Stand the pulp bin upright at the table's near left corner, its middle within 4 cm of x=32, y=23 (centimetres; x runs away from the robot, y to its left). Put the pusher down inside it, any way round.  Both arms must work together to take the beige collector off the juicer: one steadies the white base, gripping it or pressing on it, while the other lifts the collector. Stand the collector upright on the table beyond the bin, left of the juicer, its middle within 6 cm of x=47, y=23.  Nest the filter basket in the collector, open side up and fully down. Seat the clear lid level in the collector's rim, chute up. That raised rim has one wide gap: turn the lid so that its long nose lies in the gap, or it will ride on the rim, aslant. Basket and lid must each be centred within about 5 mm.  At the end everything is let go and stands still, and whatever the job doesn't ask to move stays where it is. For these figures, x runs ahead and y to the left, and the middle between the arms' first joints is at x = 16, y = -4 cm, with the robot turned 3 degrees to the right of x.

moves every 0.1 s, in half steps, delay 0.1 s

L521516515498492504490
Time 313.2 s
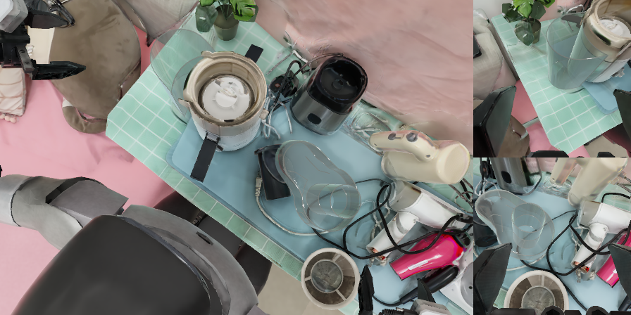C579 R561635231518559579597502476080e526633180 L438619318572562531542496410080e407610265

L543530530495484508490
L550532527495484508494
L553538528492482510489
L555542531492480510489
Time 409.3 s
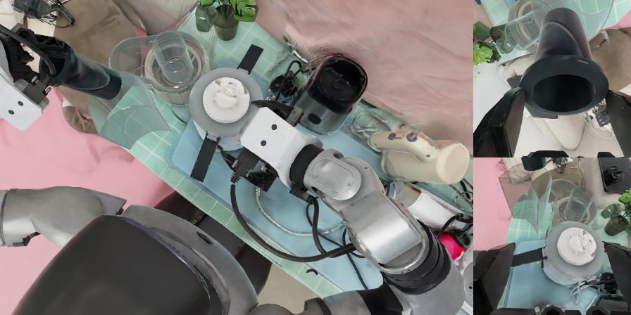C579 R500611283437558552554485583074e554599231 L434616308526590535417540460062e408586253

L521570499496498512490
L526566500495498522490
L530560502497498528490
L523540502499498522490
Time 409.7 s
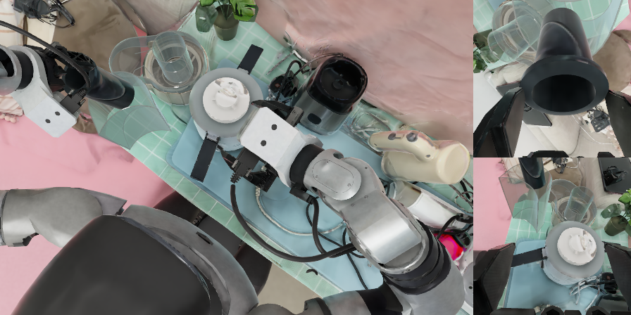C579 R500611283437558552554485583074e554599231 L438628308518593533415532458062e408587254

L518532503498498523490
L517528504498498523490
L518530503495500527490
L509518504500498519490
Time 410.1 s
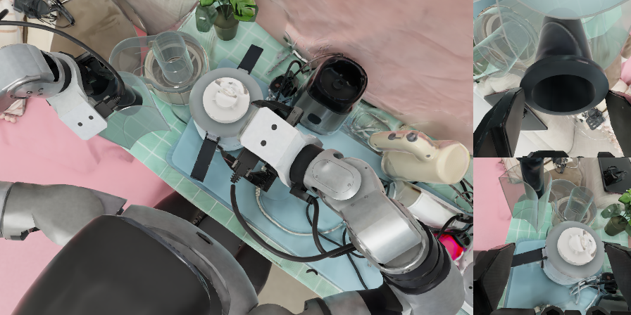C579 R500611283437558552554485583074e554599231 L442634308505595530412519457062e409586260

L508514505501498516490
L505512504500498514490
L508514502498500515490
L507510503500500514490
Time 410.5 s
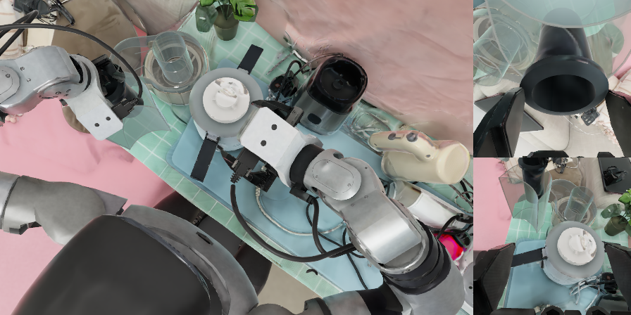C579 R500611283437558552554485583074e554599231 L444637308496596529411510456062e411586265

L505508504499502513490
L505508504500500512490
L504508502500500512490
L502506503502500511490
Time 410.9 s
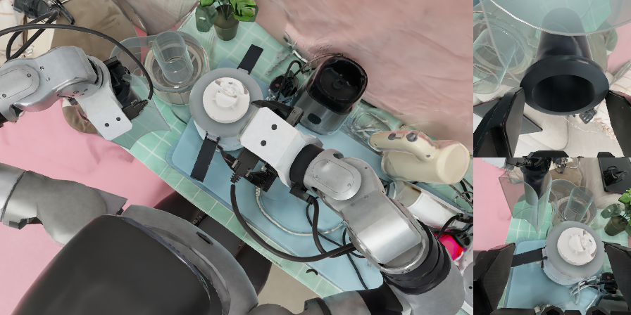C579 R500611283437558552554485583074e554599231 L445639309490596527410503456062e412587269

L501504502500502507490
hold
hold
hold
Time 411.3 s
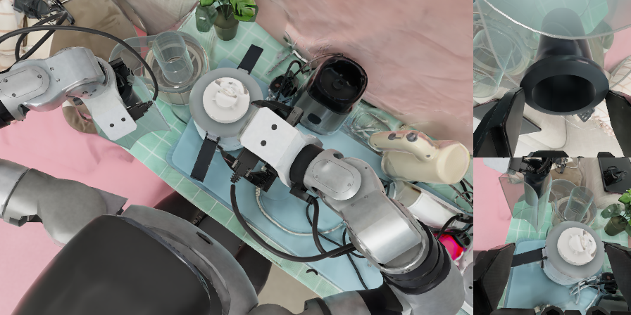C579 R500611283437558552554485583074e554599231 L445640309487595527410500456062e413587271

hold
hold
hold
hold
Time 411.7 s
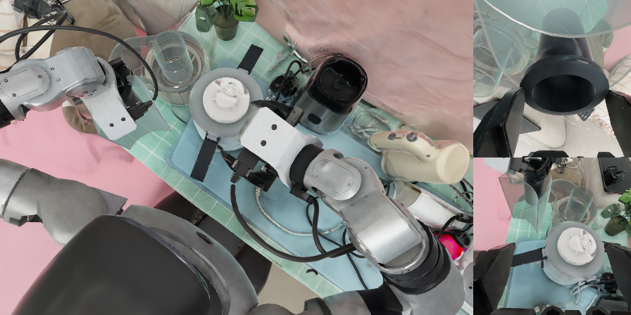C579 R500611283437558552554485583074e554599231 L445640309486595527410499456062e413587271

hold
L500502500
L500508500
L500512500500498500490
L499514498
L498516497
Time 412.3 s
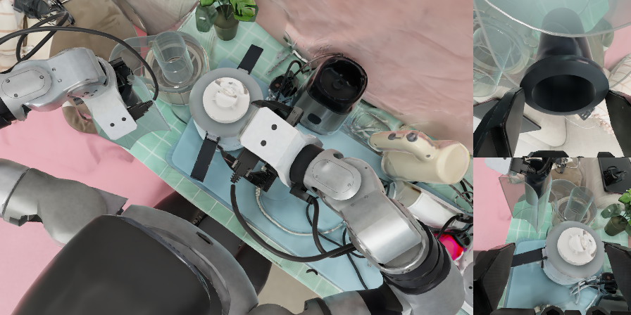C579 R500611283437558552554485583074e554599231 L445641309486595528410500456062e413587272

L498516497
L498512497497498499490
L500512496
L500514496
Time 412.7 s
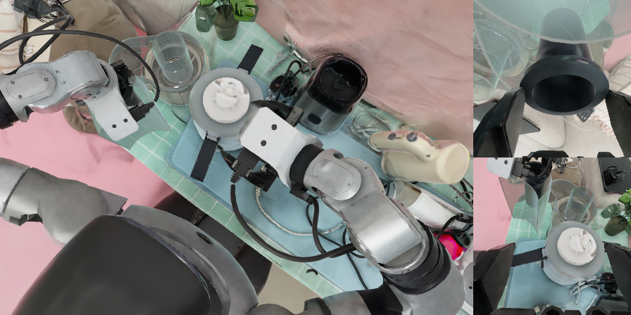C579 R500611283437558552554485583074e554599231 L445642309486595528411500455062e414587272

L498516497
L498516497
L498516497
L500516496
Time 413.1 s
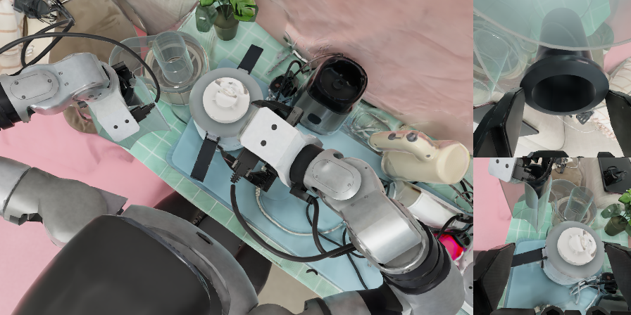C579 R500611283437558552554485583074e554599231 L445644309486595527411500455062e414587273

L500512496
L500512496
L500514496
L500516496
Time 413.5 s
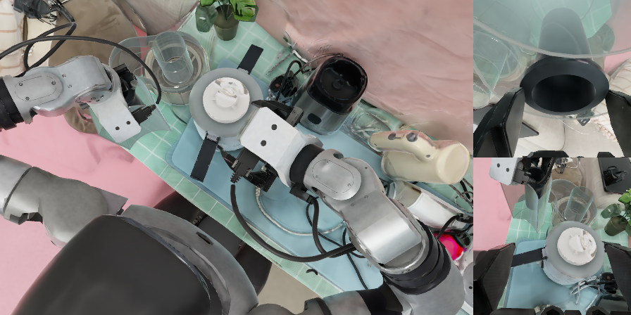C579 R500611283437558552554485583074e554599231 L445646309486595527411500455062e414588273

L498516497
L498516497
L500516496
L500512496
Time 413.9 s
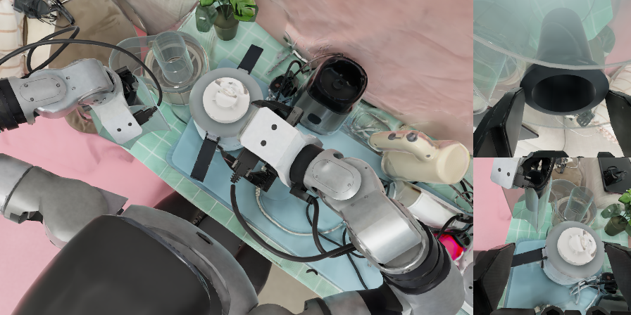C579 R500611283437558552554485583074e554599231 L445648309486595527411500455062e414588274

L500512496
L498512497
L498516497
L500516496
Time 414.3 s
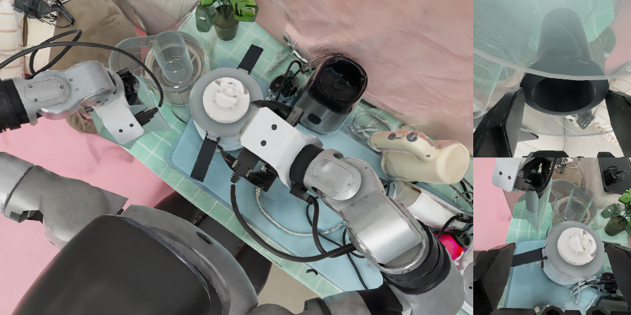C579 R500611283437558552554485583074e554599231 L445650309486595527411500455062e415588275

L500516496
L500514496
L498512497
L498512497
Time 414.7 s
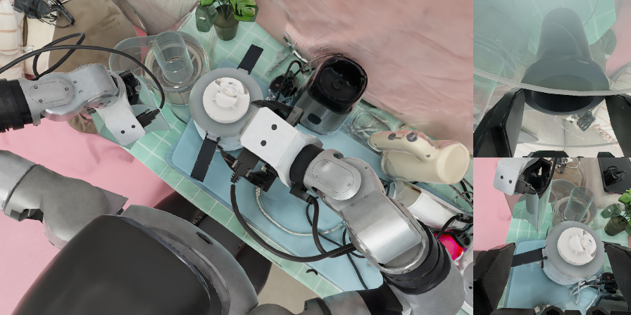C579 R500611283437558552554485583074e554599231 L445652309486595527411500454062e415589276

L498514497
L498514497
L498516497
L498516497
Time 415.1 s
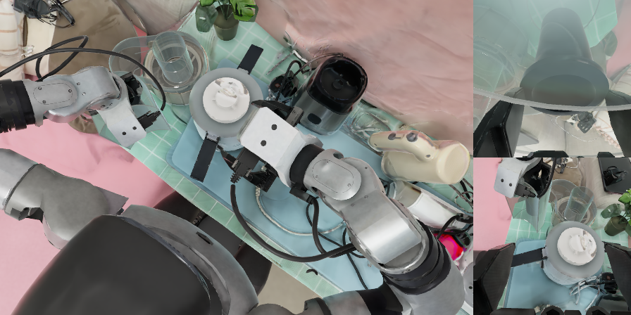C579 R500611283437558552554485583074e554599231 L445654309486595527411500455062e416589276

L498516497
L496510498
L496506498
L496504498
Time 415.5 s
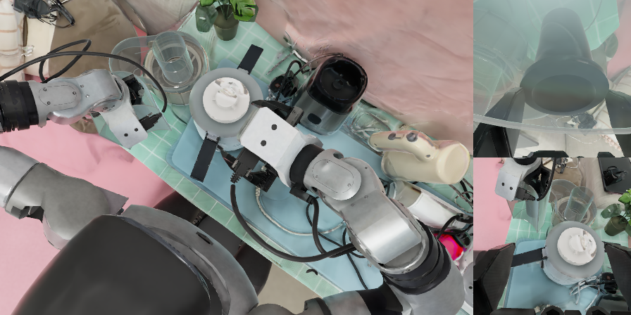C579 R500611283437558552554485583074e554599231 L445656309486595527411500455062e416590277

L498502497
L498502497
L498502497
L498502497
L498502497
hold
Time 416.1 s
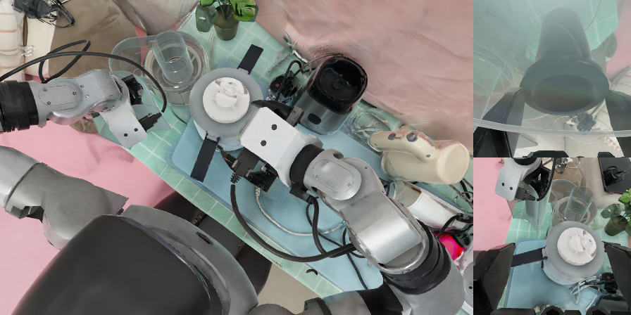C579 R500611283437558552554485583074e554599231 L445656309486595527411499455062e416590277

hold
hold
L500500500500500500514
hold
hold
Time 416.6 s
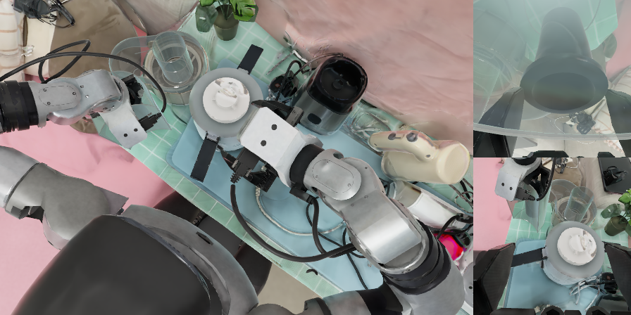C579 R500611283437558552554485583074e554599231 L445656309486595527411499454065e416590277

L500500500500500500496
hold
hold
hold
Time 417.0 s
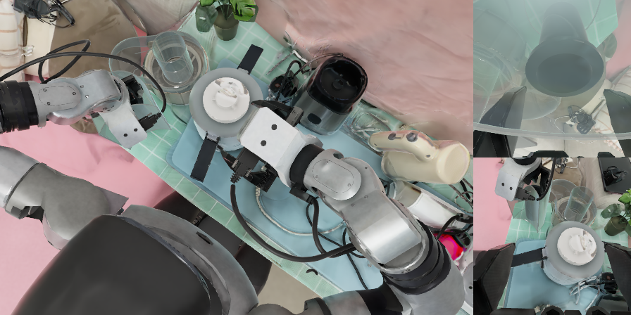C579 R500611283437558552554485583074e554599231 L445656309486595527411499454063e416589277

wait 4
L501488497
L502478496
L506462494500500500495
L506456491500502500495
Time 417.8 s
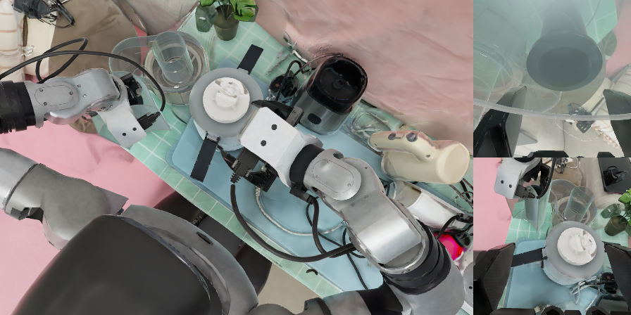C579 R500611283437558552554485583074e554599231 L445654309485595527411500454062e415589276

L508440490
L509432487
L510424486
L510422486
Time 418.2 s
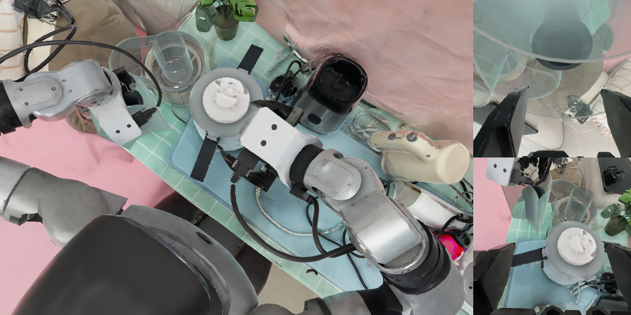C579 R500611283437558552554485583074e554599231 L445644308485595528411500454058e414587272

L508446490
L505474497
L502494499
hold
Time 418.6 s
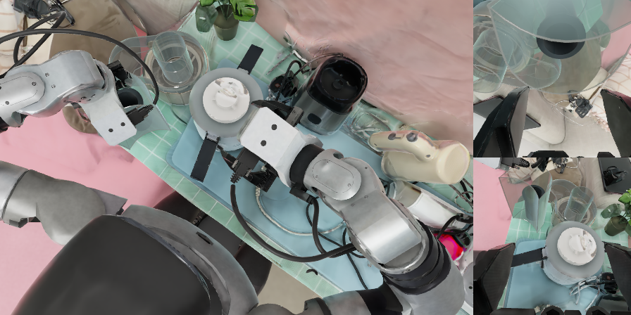C579 R500611283437558552554485583074e554599231 L446636306486595528410499455058e413587270

hold
hold
hold
hold
hold
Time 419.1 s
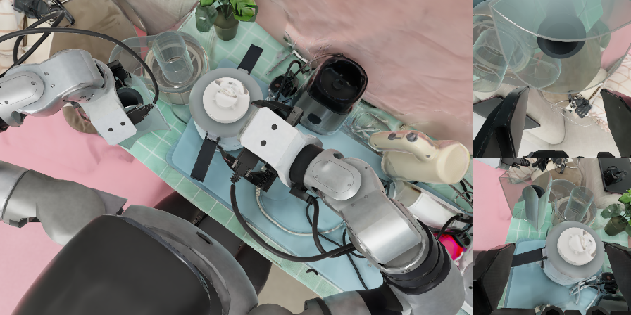C579 R500611283437558552554485583074e554599231 L446635306486595528411500455058e413587270

hold
hold
hold
hold
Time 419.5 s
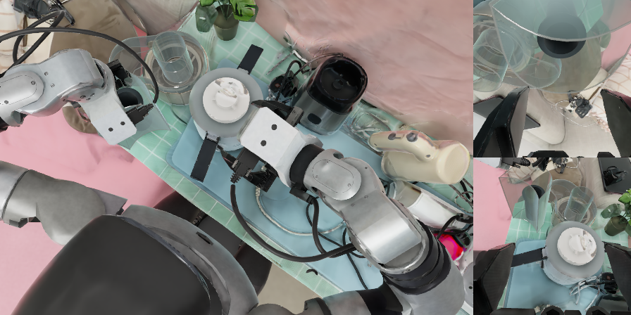C579 R500611283437558552554485583074e554599231 L446635306486595528411500455058e413587270

hold
hold
hold
